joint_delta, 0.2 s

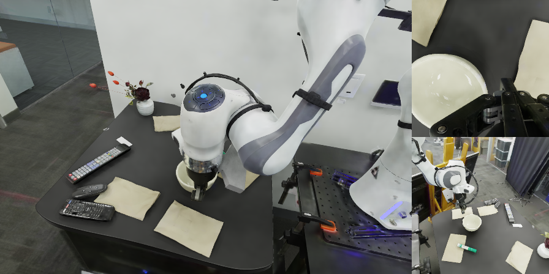R joints 17 24 -3 -130 -20 149 32, 506 115 81, 0 -19 -98, 0 98 -19, 0. Camera 450 513 608, 11 -77 -63, -98 -20 7

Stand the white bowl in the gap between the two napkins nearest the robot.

R495498505494497500501500
